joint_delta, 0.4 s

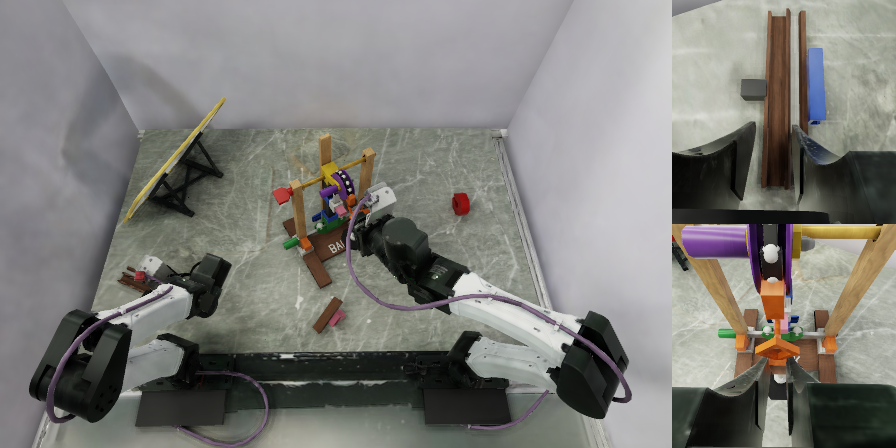R joints 50 60 38 6 19 5, 270 -67 219, 84 48 -25, 50 -86 1, 14. L joints -20 66 16 -31 -63 -81, 176 385 33, 37 81 -45, 91 -41 1, 35. Camera -180 -11 963, 51 -2 -86, -1 -100 1

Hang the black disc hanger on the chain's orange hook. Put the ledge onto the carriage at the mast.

R493526505523494497486 L502510490527501503501
